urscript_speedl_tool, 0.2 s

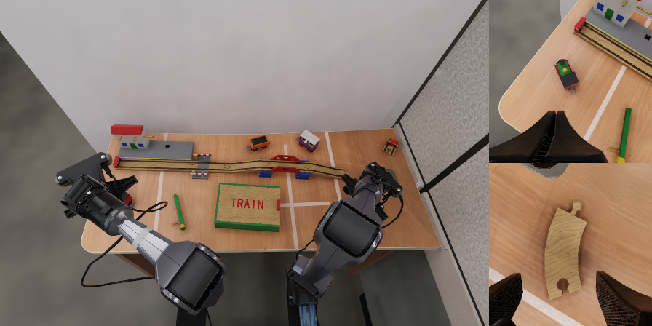R 369 862 365, 27 94 19, 57 0 -82, 66. L -348 702 312, -26 88 39, 83 0 55, 1. Camera 921, 0 86 50, 100 0 0

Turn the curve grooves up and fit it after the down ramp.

speedl(in_tool([0.005, -0.002, 0.116, 0.00, 0.00, 0.00]), a=5) # right
rq_move(86) # right
speedl(in_tool([0.000, 0.000, 0.000, 0.00, 0.00, 0.00]), a=5) # left
rq_move(252) # left
